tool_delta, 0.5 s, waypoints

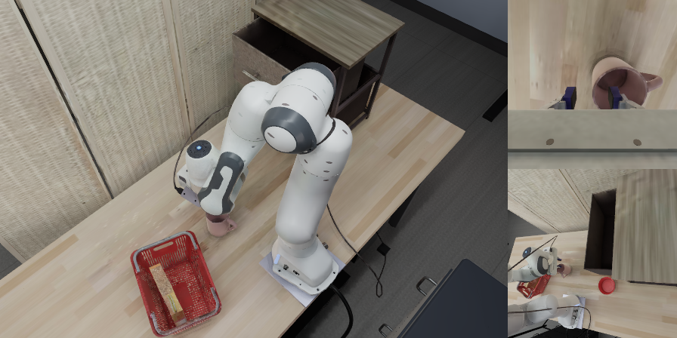R -147 1201 730, 0 100 1, 83 0 -56, 43. Camera 1315, 0 81 59, 100 0 0

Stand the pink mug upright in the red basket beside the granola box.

R498501519499500500500
